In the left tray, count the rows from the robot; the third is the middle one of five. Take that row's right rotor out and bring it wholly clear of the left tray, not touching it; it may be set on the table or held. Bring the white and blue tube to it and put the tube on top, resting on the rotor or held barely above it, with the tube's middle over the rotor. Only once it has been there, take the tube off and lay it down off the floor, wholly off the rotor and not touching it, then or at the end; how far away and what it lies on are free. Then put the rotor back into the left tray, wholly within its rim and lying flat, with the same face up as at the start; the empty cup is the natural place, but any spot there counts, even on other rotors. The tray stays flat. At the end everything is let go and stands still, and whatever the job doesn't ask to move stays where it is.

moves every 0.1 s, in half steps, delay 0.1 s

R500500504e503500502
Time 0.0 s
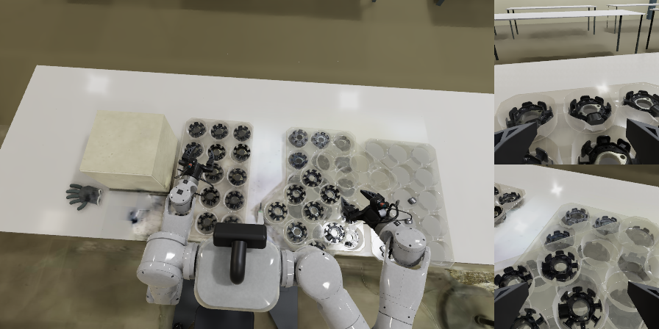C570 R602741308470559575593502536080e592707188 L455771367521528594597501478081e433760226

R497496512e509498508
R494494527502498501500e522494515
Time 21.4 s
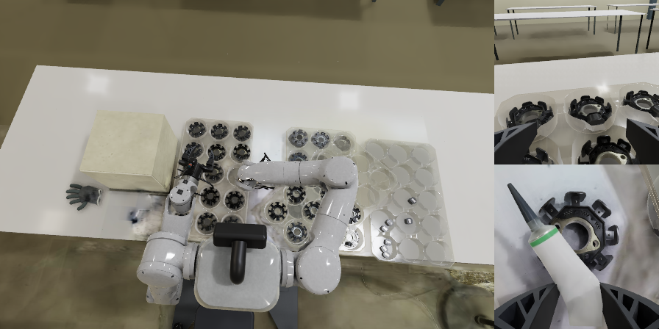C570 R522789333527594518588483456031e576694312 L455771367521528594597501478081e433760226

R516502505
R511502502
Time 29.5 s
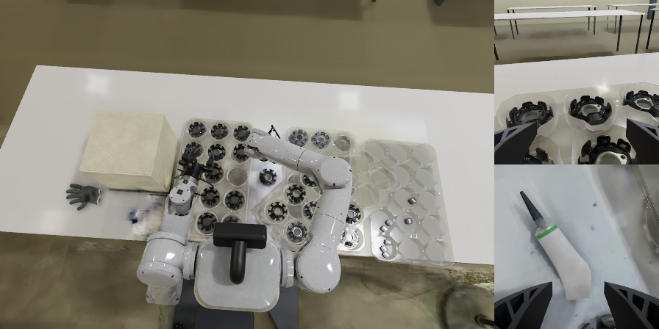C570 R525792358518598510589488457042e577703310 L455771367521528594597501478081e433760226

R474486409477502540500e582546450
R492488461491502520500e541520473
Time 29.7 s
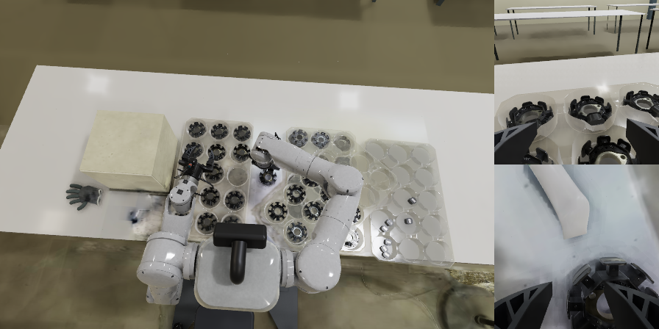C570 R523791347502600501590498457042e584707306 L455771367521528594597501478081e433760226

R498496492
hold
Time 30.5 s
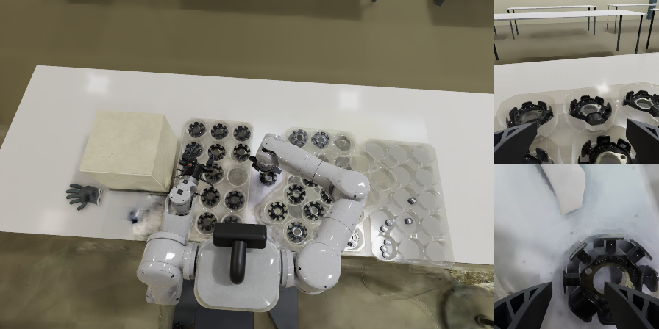C570 R522792346499600500590501456042e587709304 L455771367521528594597501478081e433760226

R500526500
R498526499
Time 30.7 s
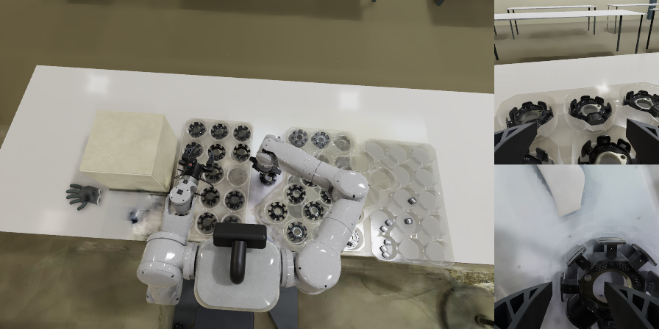C570 R522795346499600500590501457042e587710304 L455771367521528594597501478081e433760226

R498526499
R498520499
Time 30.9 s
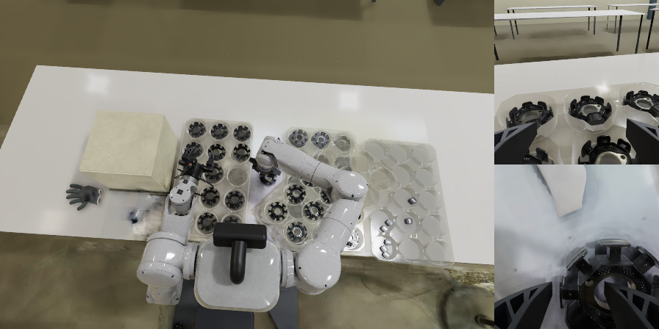C570 R522797346500600500590501457042e586711304 L455771367521528594597501478081e433760226

R500516500
R500510500500498500470
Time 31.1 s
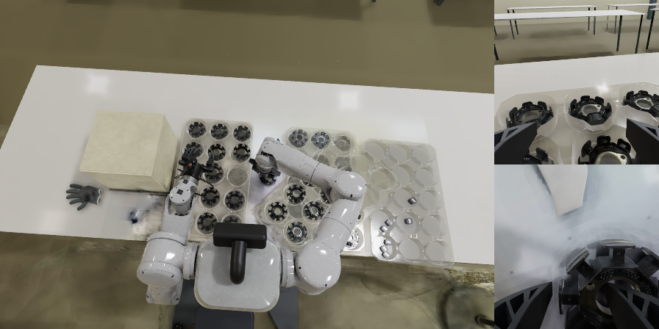C570 R522798346500600500590501457042e586712304 L455771367521528594597501478081e433760226

R500506500498498499470
R499502502501498498482
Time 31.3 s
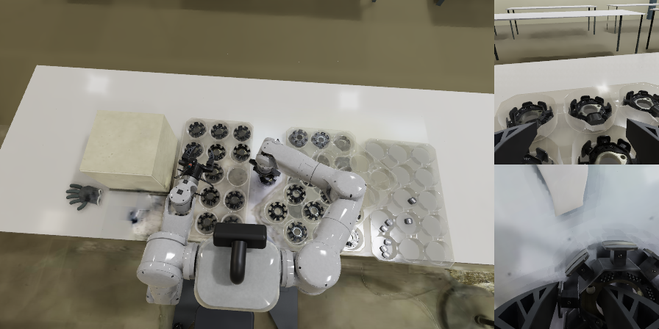C570 R522799346499600500590500457026e586712304 L455771367521528594597501478081e433760226

R500502500501500498488
R500490500500500500488e501506498
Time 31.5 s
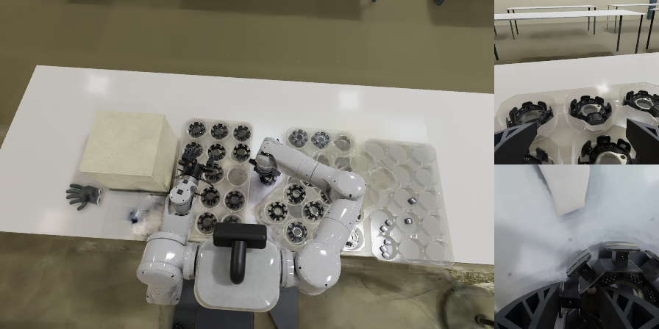C570 R522799346500600500590500457026e586712304 L455771367521528594597501478081e433760226

R500478500500500500488
R498468503
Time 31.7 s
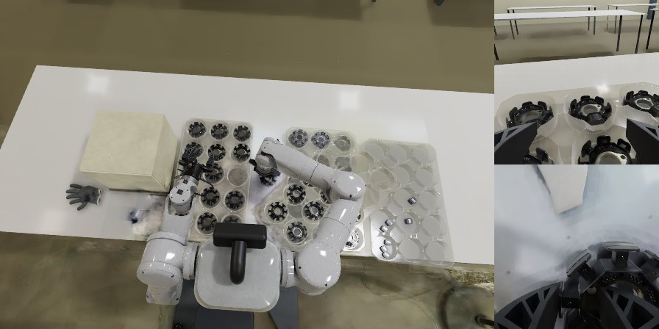C570 R522798346500600499591500458025e586712304 L455771367521528594597501478081e433760226

R500466504
R500466504
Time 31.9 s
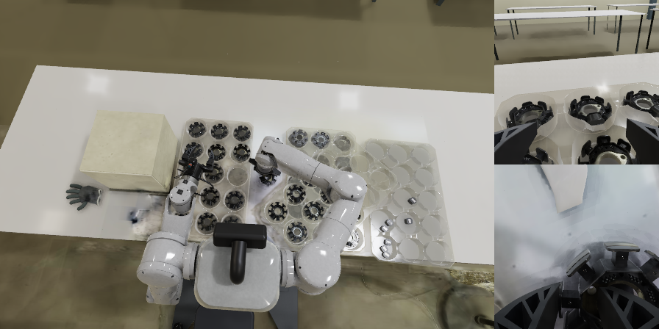C570 R522794346500600500591500458025e586711304 L455771367521528594597501478081e433760226

R501466503
R500466504
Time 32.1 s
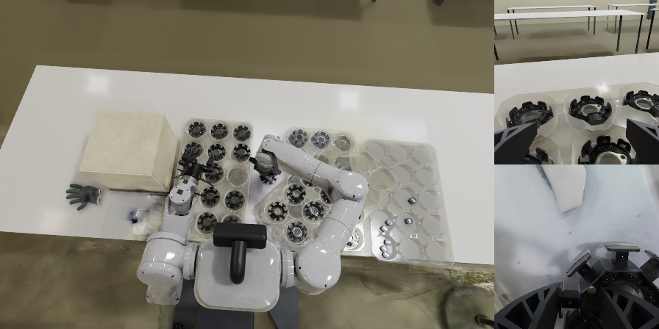C570 R522791346500600499591500458025e587710304 L455771367521528594597501478081e433760226

R500468504
R500480504
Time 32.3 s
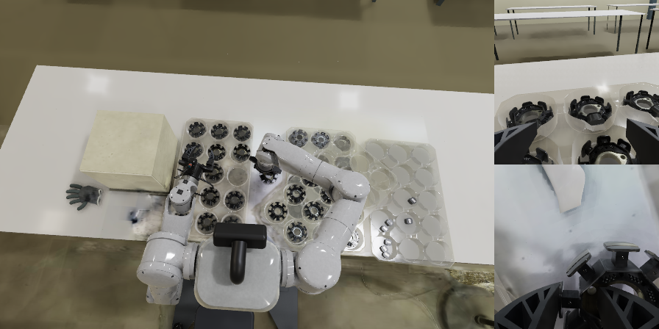C570 R522789346500600500591500458025e587709304 L455771367521528594597501478081e433760226

R501490503
R502496501
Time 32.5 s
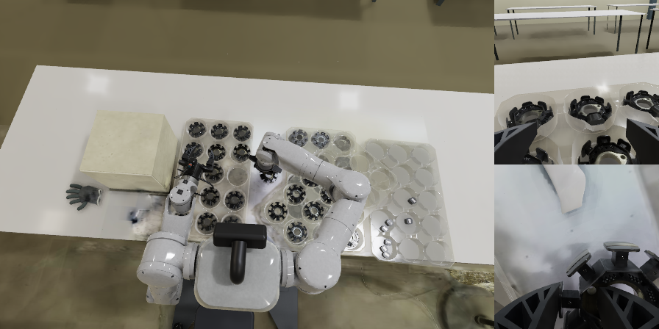C570 R522788346500600500591500458025e587709304 L455771367521528594597501478081e433760226

R501496503
R501496503
R499496502
hold
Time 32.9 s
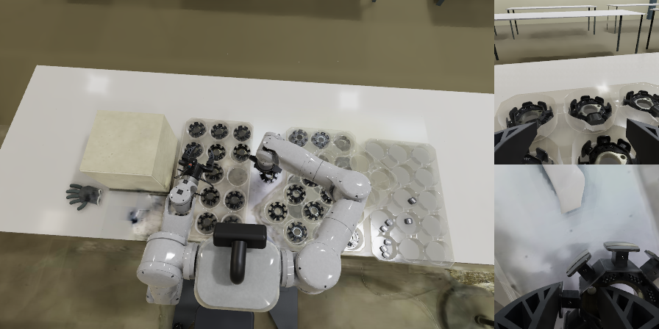C570 R522788346500600500591500457025e588708304 L455771367521528594597501478081e433760226

hold
hold
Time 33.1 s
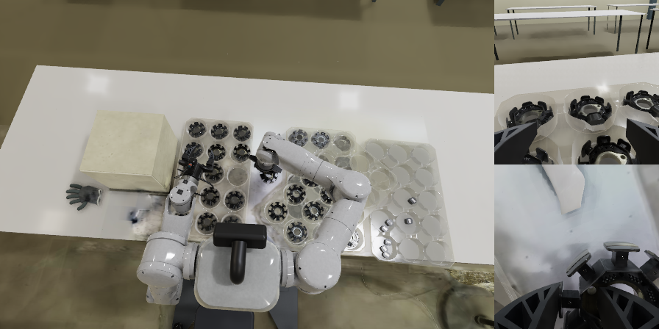C570 R522787346500600500590500457025e587708304 L455771367521528594597501478081e433760226

hold
R485500503500494500490e486500508
R444502505500478500490e455500525
R393504501500460500490e415500543
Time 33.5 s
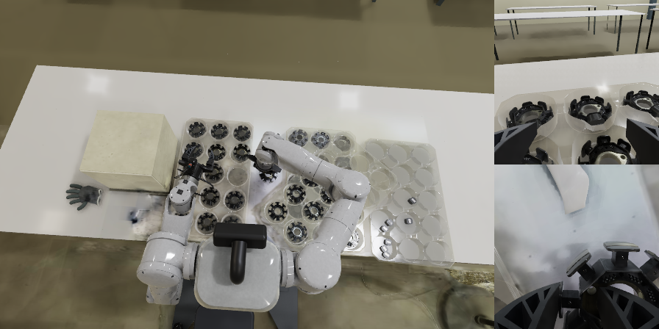C570 R518787347500600500593500463025e583708307 L455771367521528594597501478081e433760226

R361502493500448500490e387498548
R356500486500446500490e380496539
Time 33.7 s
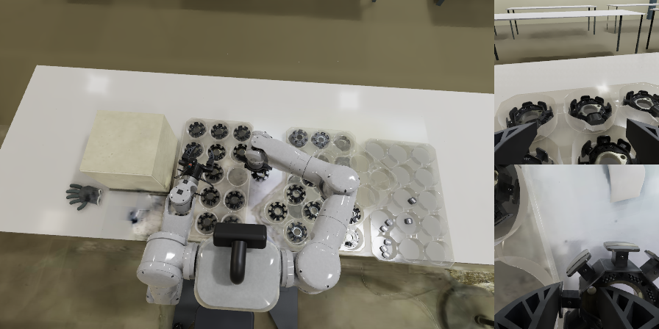C570 R505788346500600500598500481025e573708311 L455771367521528594597501478081e433760226

R374498483500454500490e392494528
R418500485501472498490e428496514
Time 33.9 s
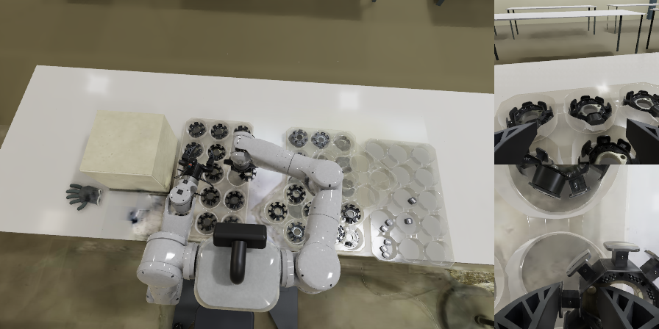C570 R491787344500600499600500498025e563708314 L455771367521528594597501478081e433760226

R467500493501490498490e469498505
R496502500
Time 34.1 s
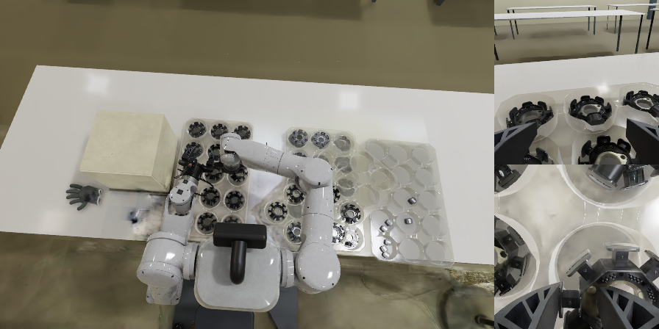C570 R487787343500600500600500502025e558707315 L455771367521528594597501478081e433760226

hold
hold
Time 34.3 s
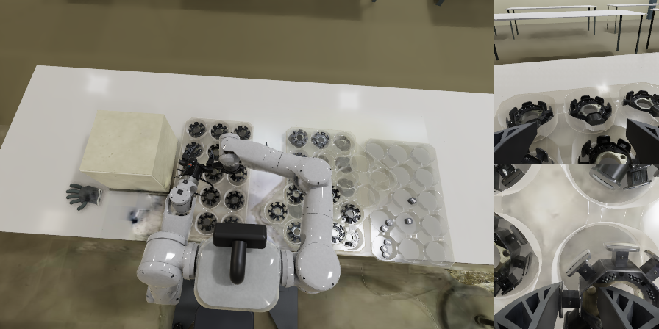C570 R487787343500600500600500502025e558707315 L455771367521528594597501478081e433760226

hold
R500514500
R500524500
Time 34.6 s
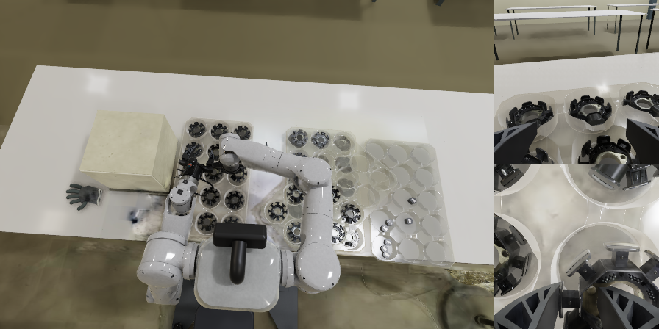C570 R487788344500600500600500502025e558708315 L455771367521528594597501478081e433760226

R499532497
R498532499
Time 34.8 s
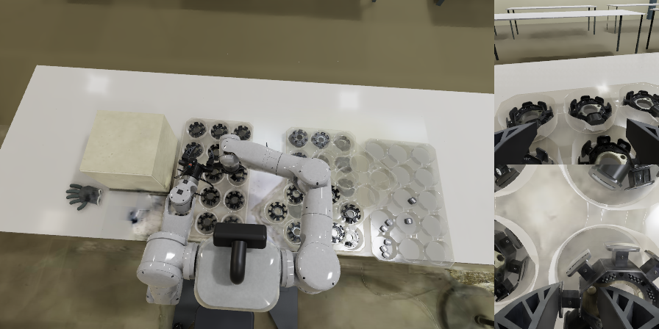C570 R487791344500600500600500502025e557709315 L455771367521528594597501478081e433760226

R498532499
R499532497
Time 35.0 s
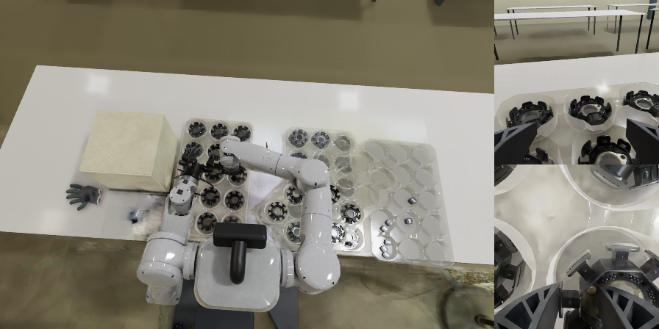C570 R487794344500600500600500502025e557710314 L455771367521528594597501478081e433760226

R499526497
R499520497
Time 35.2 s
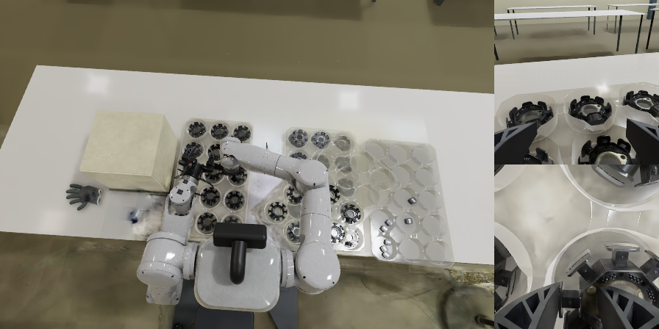C570 R487797344500600500600500502025e557712314 L455771367521528594597501478081e433760226

R498514499
R499510497500498500514
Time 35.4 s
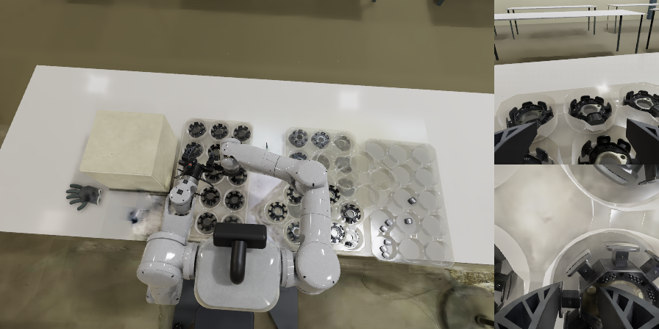C570 R487798344500600500600500502025e556712314 L455771367521528594597501478081e433760226

R497506498500498500512
R497502498500498500508
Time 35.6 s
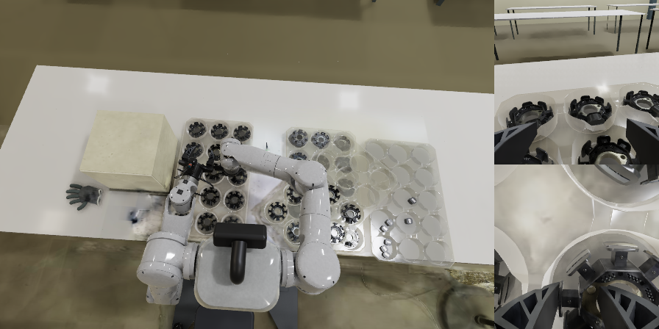C570 R487798344500600500600500503036e556712314 L455771367521528594597501478081e433760226

hold
R499490497
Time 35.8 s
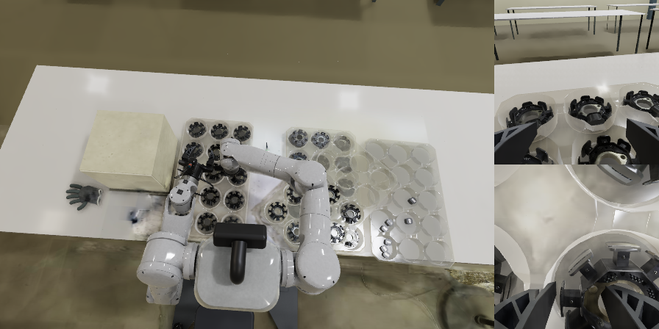C570 R487798344500600500600500503036e556712314 L455771367521528594597501478081e433760226

R499478497
R500470500
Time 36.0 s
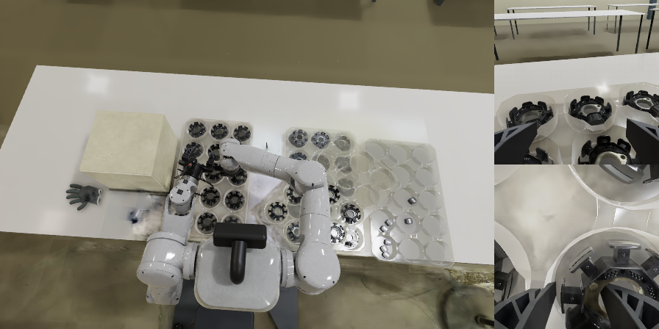C570 R487796343501600500600499504036e556711314 L455771367521528594597501478081e433760226

R502470501
R502470501
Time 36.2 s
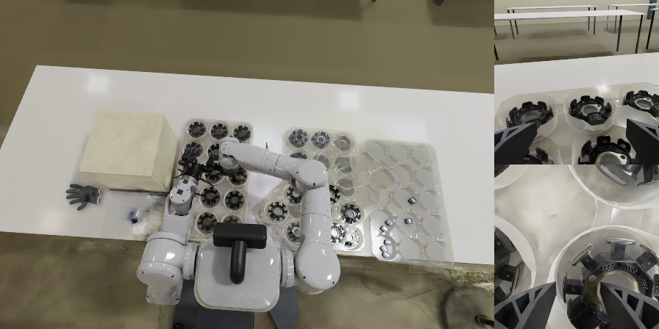C570 R487793343501600500600499504036e557710315 L455771367521528594597501478081e433760226

R502474501
R502474501499502502524
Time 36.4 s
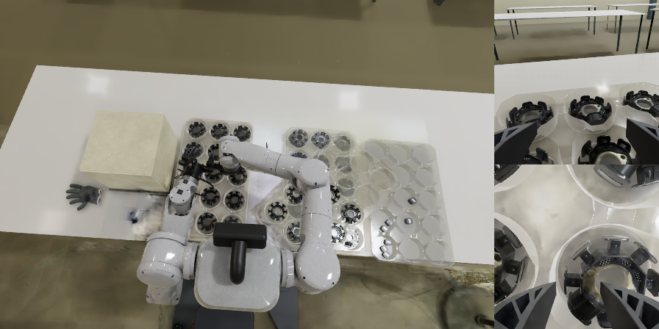C570 R487790343500600500600500504036e557709315 L455771367521528594597501478081e433760226

R502472501499502502524
R501470503500502500514
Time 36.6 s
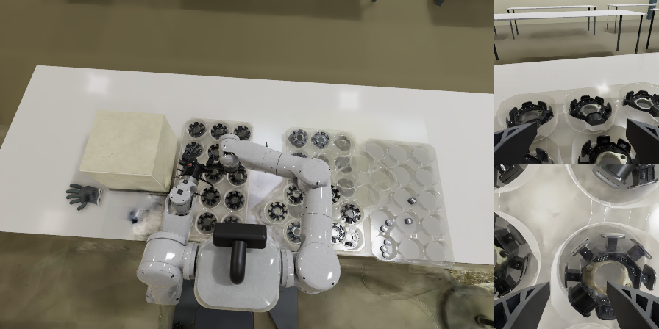C570 R487787343500600500600500504058e558707315 L455771367521528594597501478081e433760226

R500470500
R500482500
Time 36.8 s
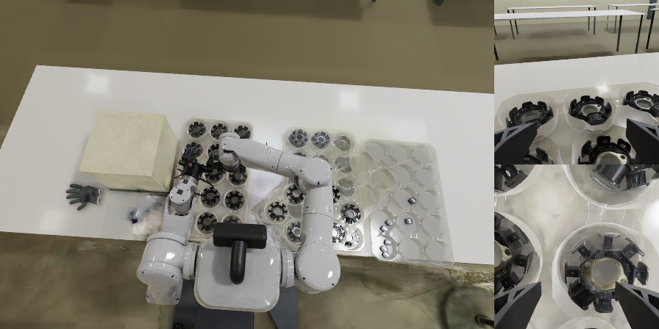C570 R487784343500600500600500503060e558706315 L455771367521528594597501478081e433760226

R502494501
hold
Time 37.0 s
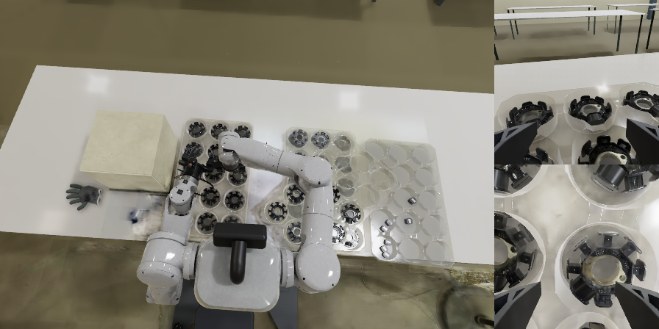C570 R487784344500600500600500503060e558706315 L455771367521528594597501478081e433760226

hold
hold
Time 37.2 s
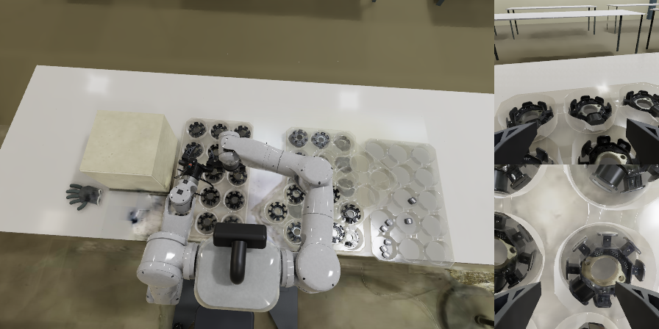C570 R487784344500600500600500503060e558706315 L455771367521528594597501478081e433760226

hold
hold
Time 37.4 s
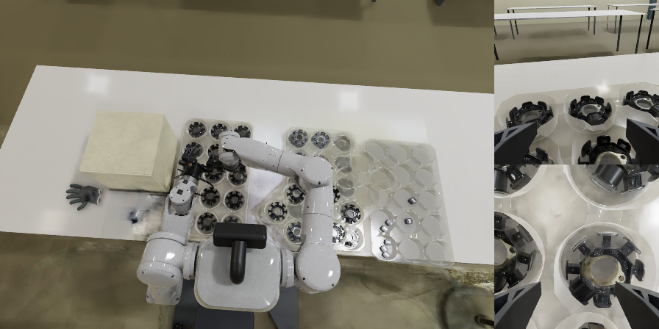C570 R487784344500600500600500503060e558706315 L455771367521528594597501478081e433760226

hold
hold
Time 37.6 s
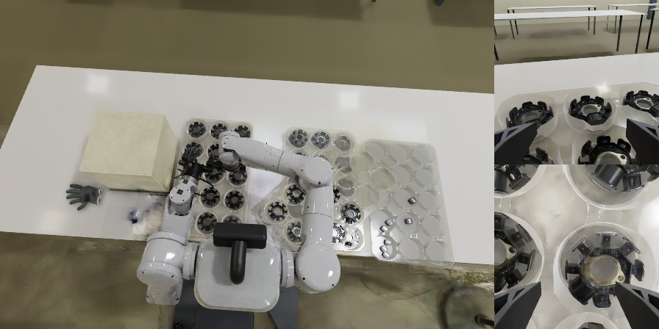C570 R487784344500600500600500503060e558706315 L455771367521528594597501478081e433760226

hold
hold
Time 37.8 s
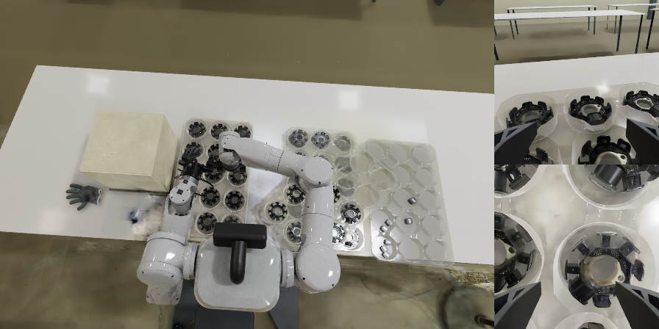C570 R487784344500600500600500503060e558706315 L455771367521528594597501478081e433760226

hold
hold
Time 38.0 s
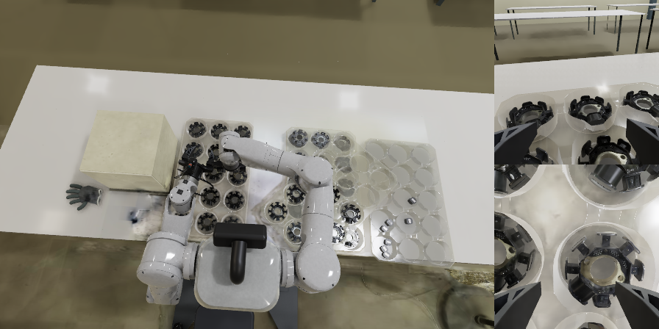C570 R487784344500600500600500503060e558706315 L455771367521528594597501478081e433760226

hold
hold
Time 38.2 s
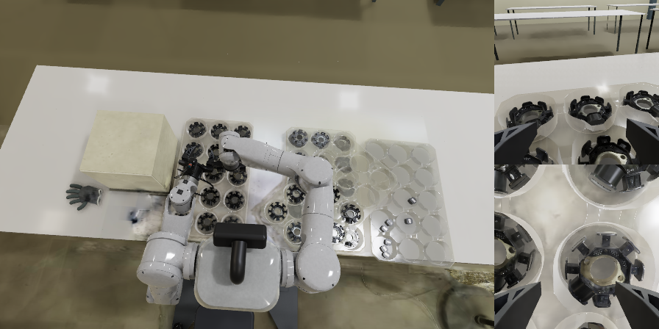C570 R487784344500600500600500503060e558706315 L455771367521528594597501478081e433760226

done
